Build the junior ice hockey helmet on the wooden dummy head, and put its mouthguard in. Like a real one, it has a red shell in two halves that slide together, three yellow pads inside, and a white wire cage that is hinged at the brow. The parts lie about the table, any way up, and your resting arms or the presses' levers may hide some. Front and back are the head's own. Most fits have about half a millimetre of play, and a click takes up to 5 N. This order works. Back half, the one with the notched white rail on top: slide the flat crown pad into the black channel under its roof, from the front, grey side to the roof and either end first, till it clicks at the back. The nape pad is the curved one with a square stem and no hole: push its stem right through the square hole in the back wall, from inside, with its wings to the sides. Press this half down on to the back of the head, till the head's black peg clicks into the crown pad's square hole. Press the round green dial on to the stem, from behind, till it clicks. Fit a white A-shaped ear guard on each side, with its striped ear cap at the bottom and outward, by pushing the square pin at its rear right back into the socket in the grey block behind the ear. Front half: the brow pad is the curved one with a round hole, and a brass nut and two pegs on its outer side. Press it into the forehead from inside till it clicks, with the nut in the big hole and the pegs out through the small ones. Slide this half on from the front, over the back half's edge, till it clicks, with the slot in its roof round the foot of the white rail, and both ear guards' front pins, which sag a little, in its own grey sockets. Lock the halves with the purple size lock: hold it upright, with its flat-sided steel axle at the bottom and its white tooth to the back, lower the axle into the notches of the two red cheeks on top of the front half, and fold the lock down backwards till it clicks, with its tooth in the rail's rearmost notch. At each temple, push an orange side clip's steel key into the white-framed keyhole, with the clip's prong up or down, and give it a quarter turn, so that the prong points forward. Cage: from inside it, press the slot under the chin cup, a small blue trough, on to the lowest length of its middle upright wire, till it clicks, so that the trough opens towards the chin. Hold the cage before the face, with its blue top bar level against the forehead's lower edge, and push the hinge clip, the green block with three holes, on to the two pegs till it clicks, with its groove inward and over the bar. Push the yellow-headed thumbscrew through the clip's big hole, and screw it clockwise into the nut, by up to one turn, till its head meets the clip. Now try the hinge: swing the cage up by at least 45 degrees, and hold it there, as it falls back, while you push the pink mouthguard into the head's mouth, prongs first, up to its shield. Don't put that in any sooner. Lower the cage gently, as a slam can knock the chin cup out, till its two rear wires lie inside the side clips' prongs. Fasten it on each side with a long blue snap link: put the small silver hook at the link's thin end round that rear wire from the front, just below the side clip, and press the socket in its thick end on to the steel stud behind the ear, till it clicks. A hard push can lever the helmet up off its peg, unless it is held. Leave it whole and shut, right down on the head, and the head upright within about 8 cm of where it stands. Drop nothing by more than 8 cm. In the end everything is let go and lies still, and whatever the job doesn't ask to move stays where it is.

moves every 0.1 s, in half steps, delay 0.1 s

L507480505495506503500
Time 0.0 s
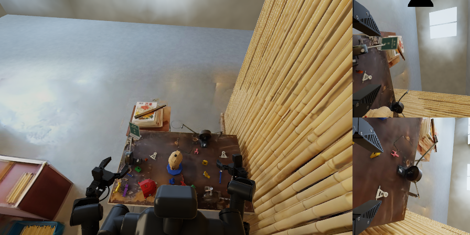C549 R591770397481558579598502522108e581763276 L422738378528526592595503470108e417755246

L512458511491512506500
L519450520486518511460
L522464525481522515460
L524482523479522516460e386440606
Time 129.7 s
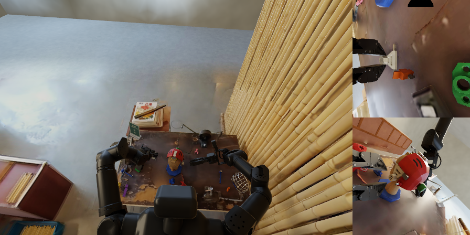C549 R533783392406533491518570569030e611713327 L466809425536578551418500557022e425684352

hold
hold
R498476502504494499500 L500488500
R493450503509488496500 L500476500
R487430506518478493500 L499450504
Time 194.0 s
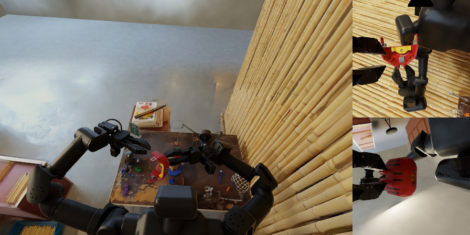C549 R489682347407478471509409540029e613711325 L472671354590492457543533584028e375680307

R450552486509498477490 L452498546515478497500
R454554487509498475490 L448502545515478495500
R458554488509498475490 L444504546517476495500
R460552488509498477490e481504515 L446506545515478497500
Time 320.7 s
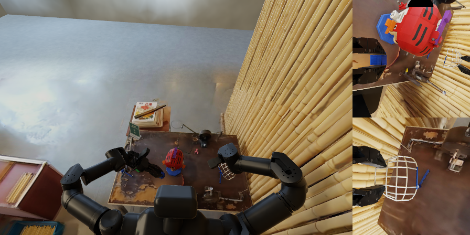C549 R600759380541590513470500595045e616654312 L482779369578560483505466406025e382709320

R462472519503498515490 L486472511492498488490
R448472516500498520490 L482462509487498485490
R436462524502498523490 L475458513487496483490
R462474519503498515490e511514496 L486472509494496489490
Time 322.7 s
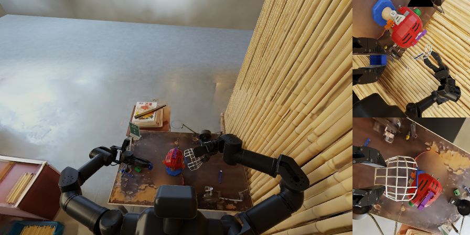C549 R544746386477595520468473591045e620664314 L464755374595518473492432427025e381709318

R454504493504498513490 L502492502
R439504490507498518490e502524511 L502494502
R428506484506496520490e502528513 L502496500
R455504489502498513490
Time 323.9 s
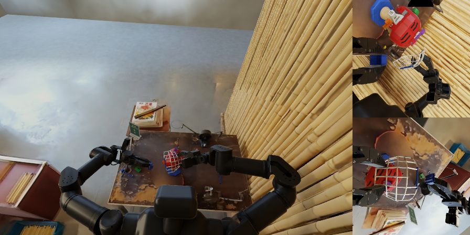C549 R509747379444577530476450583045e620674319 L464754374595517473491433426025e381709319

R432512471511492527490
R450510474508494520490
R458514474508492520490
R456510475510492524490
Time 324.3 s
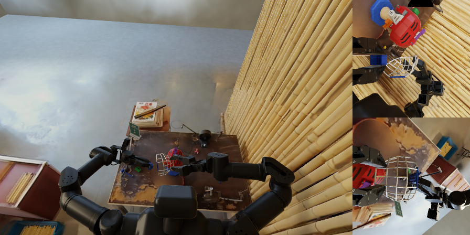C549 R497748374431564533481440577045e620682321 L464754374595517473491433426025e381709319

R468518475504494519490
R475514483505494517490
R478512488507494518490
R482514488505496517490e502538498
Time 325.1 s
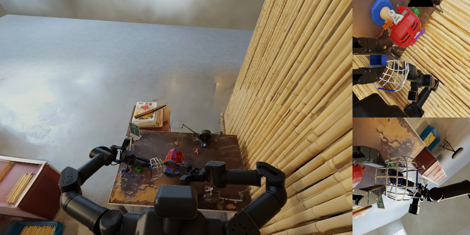C549 R487751368415542531491429570045e620694322 L464754374595517473491433426025e381709319

R493514495503498515490
R493516493503498515490
R493512493502498511490
R498510498
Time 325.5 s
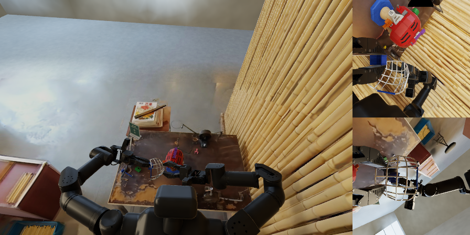C549 R485751367410531531498427568045e620698322 L464754374595517473491433426025e381709319

hold
hold
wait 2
L520494494
L540490485
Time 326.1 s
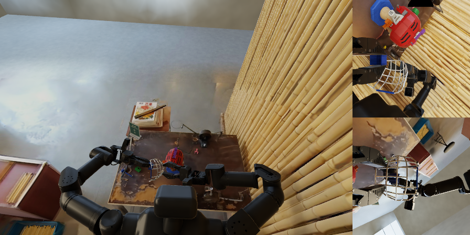C549 R485752367410531531498427568045e619699322 L465754374595517474492433426025e381709318

L547486479502500498490
L541488479
L530492483
L525494487
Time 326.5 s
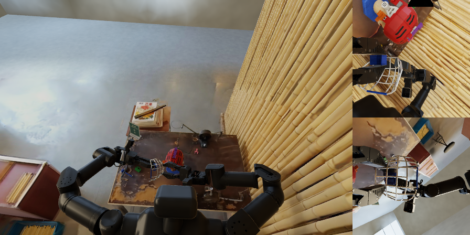C549 R485752367410531531498427568045e619699322 L473751371595517474492434425025e380708317

L522496490
L518496491
L516496493
L514498492
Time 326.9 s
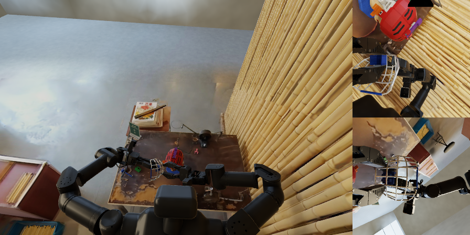C549 R485752367410531531498427568045e619699322 L477750370595517474492434425025e380708317

L514498492
L509498494
L509500496
L509502498
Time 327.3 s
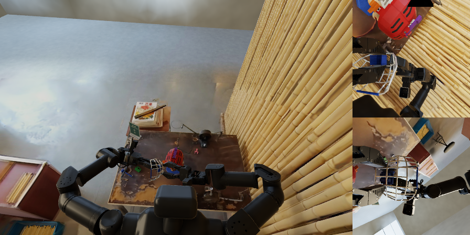C549 R485752367410531531498427568045e619699322 L479750369595517474492434425025e380708317

L509502498
L507502497
hold
hold
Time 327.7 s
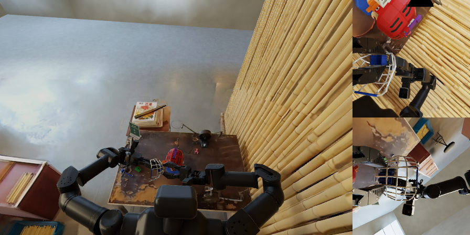C549 R485752367410531531498427568045e619699322 L480750369595517474492434425025e380708318

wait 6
L502502498
L504502499
L506500499
L506500499
L506500499
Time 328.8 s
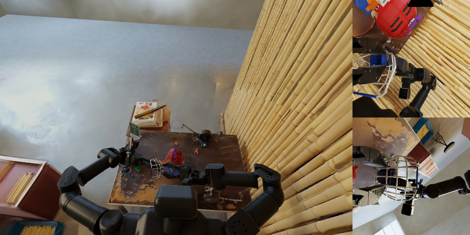C549 R485752367410531531498427568045e619699322 L481750368595517474492434426025e381709318

L506500499
L506500499
hold
hold
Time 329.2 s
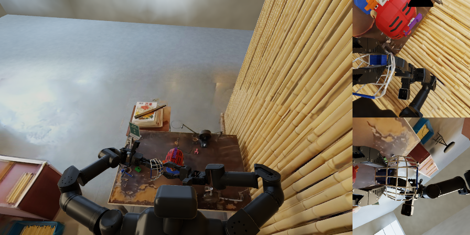C549 R485752367410531531498427568045e619699322 L482750368595517474492434426025e381709318

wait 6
L502500500500504502490
L504500501499508504490
L504500503499506504490
L502500502
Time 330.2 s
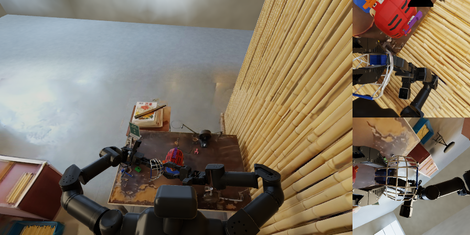C549 R485752367410531531498427568045e619699322 L483750368594518471490433426025e382709320

L504500501
L506500501
L506500499
L506500499
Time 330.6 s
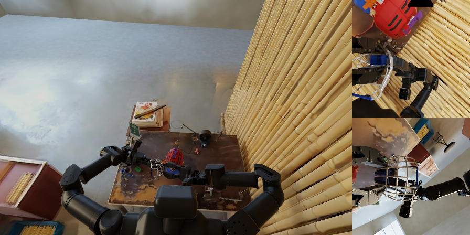C549 R485753367410531531498427568045e619699322 L484750368594519471491433426025e382709320

L504498499
L505498497
L505498497
L505498497
L505498497
L505498497
L505498497
L505498497
L502500498500500500514
L500500500500500500508
L500500500500500500507
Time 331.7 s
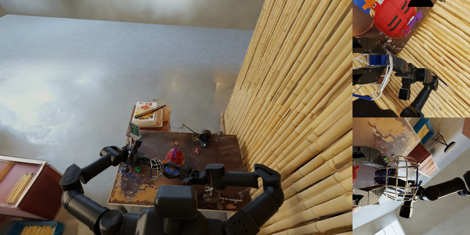C549 R485752367410531531498427568045e619699322 L484750368594519471491433426029e382709320

hold
L489500504
L478498506
L467496512
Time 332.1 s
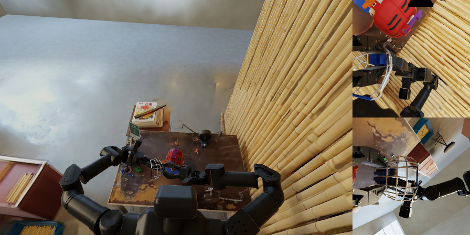C549 R485752367410531531498427568045e619699322 L483750368594518471490433426032e382709320

L464494515
R497490506503508507490 L447490520
R493482513508514512490 L432488523
R485484505502522513490 L448490525507502507500
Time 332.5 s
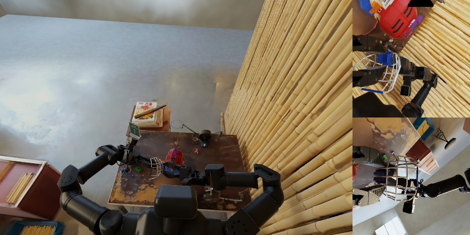C549 R484750368410527535504425566045e619699323 L475748370594518470490433426032e381708319

R479486502497530516490 L470494517514508513500
R480488490494532519490 L479500514521516518519
R486496489492532519490 L472512517524520523519
R496502487492530519490 L472516519524520523514
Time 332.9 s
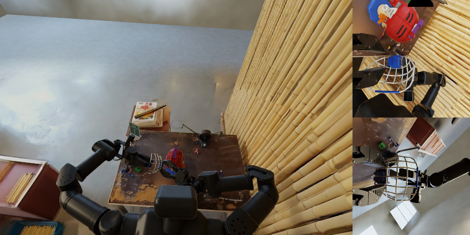C549 R482747370418516555528427563045e615705325 L468749373588532465490441420041e382705321

R503504486494530521490e476568499 L470522519524518521505
R518514489496530522490e482572486 L470528519526518521500
R529520487497530524490 L470530519524520523500
R545528490504528523490 L472530517524520523500
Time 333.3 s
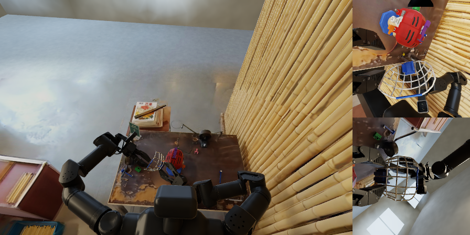C549 R485746369431505572553435554045e611717325 L462755376576552461486454412050e384703325

R553534490508526524490 L472532517526520523500
R561544491510526522490 L468536516524520523500
R561546489512524521490 L471536515524520521500
R555550488512524521490e484564454 L470540517524520523500
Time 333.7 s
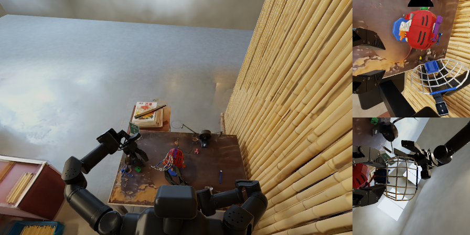C549 R496749369447486584574443536045e608729319 L456762379560571462479468408050e386701328

R549556487512524523490e475574450 L471540515524520523500e506482509
R535564486505528525490 L473542515524520523500e505482507
R521570486501528525490 L466546516526520525500
R501570482495526526490e433584438 L471546515526520523500
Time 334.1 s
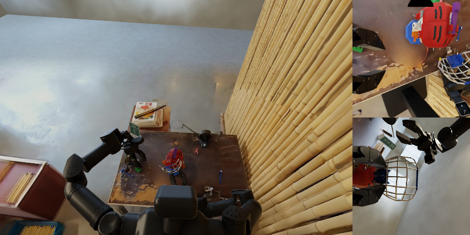C549 R505759367468471590588456517045e602742311 L450771382541586469470481407050e387699329

R494574480487526524490e429582423 L473546513524520523500
R492580480481526525490 L471550515524520523500
R485576481479524524490 L471552515524520523500
R479576484477522524490e421550425 L471556513524520523500
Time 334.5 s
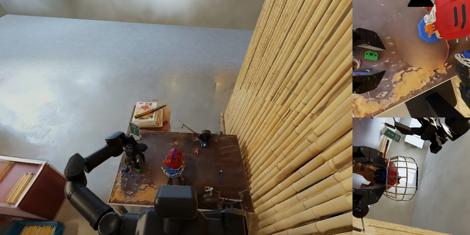C549 R504772364490475596596473503045e587756300 L444782385522596481458492410050e387699329

R477576481475522524490e422544420 L471558513524520523500
R481570482474518519490 L474560509521518520500
R484554487477514516490 L479556504515514515500
R487540491483510513490e461514448 L483548505512510512500
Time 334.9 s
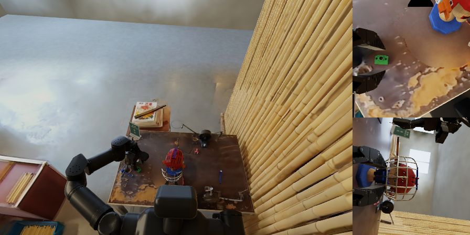C549 R500785361506491599599489493045e573764288 L439794388506600496446500416050e387701329

R489530492488506508490e468512443 L485534503508506510500
R498534489486506508490 L492516500503504505500
R495530493488506508490 L496504501
R491524494491504506490e474504458 L495500505
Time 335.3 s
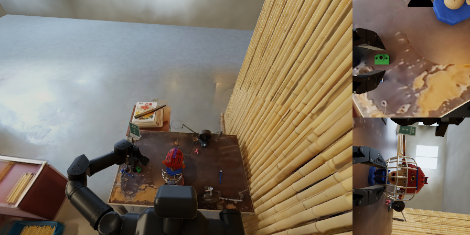C549 R498791360512500599599495488045e567765280 L437799388501600501442501418050e388702329

R493520495493504505490e475502450 L495500505
R500524492491504504490 L495500503
R497520493491502504490 L495500503
R495516495493502505490e483500472 L495500503
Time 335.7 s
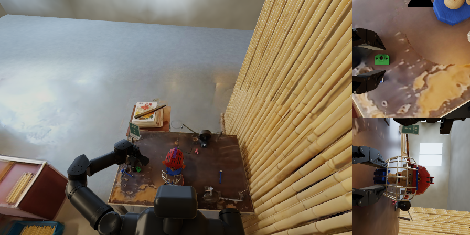C549 R497794359514506599599498486045e563766274 L437799389501600501442501418050e388702329

R493516495493502505490e478498467
R499516494494504501490
R501508496
hold
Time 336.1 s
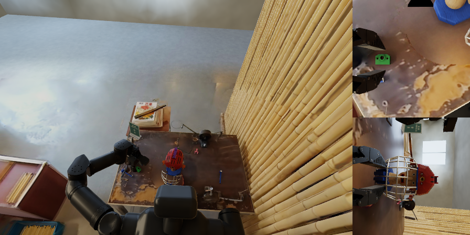C549 R496797359515509598599500485045e560766270 L437799389501600501442501418050e388702329

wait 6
L500520500
L500536500
L501540494
L501530496
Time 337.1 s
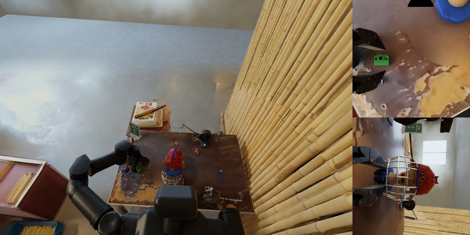C549 R496797358515510598599500484045e560766270 L437803389501600501443501418050e389703330

L500524498
L500522498
L500520498
L500518498
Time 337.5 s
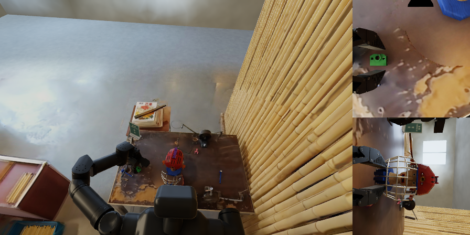C549 R496797358515510598599500484045e560766270 L437808389500600501443501418050e390705331

L500514498
L501514496
L502514498
L500512498
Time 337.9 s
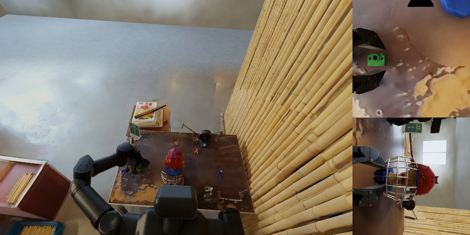C549 R496797358515510598599500484045e560766270 L437810389500600501443501418050e390706332

L500508498
L500504498
L502502498500502502460
L502502498500502500460
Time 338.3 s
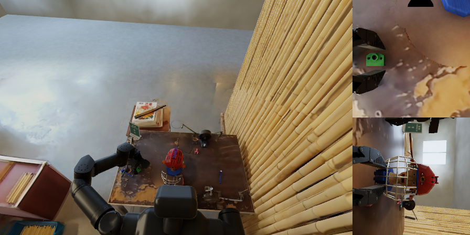C549 R496797358515510598599500484045e560766270 L437811389500600501442501418046e391706332

L502502498500500500460
L500500498500500500469
L500500498498500500469
L500500498498500500469
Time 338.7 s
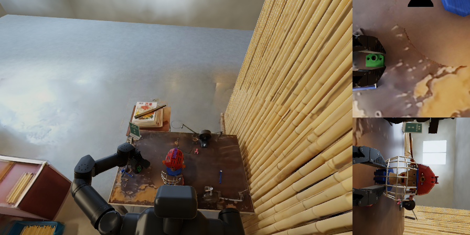C549 R496797358515510598599500484045e560766270 L437811389500600501442501418032e391706332

hold
hold
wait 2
L500488500
L500476500
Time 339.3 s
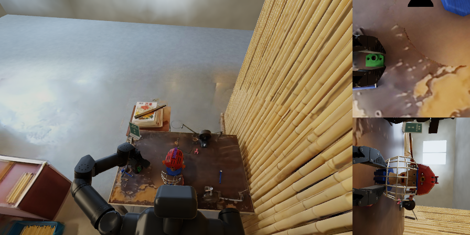C549 R496797358515510598599500484045e560766270 L437811389500600500442500418032e391706332

L501450504
L501430504
L527452495505496495490
L550484485506492491490
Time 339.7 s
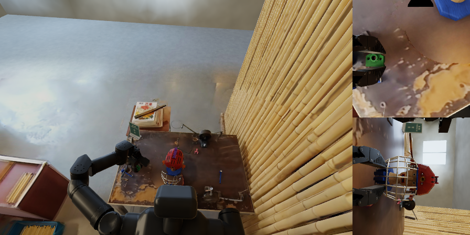C549 R496797358515510598599500484045e560766270 L437802388500600500443500418032e389703330

L561502461500492490490
L558504454500492492490
L556504454502492492490
L548504444499490496490
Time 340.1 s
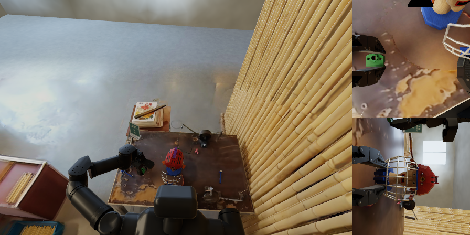C549 R496797358515510598599500484045e560766270 L449802381506600502449505414032e388704329

L537506436498490498490
L533506433498490498490
L520506430498490502490
L508506426497492504490
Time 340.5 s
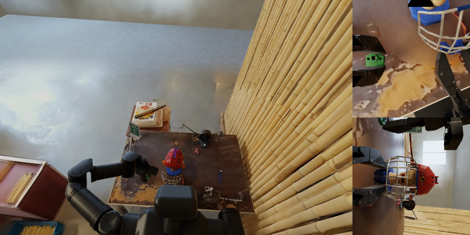C549 R496797358515510598599500484045e560766270 L456804369507600502456504410032e386706327

L504506425497494506490
L493504429497494507490e493496493
L489502439499496506490
L485500450499496506490
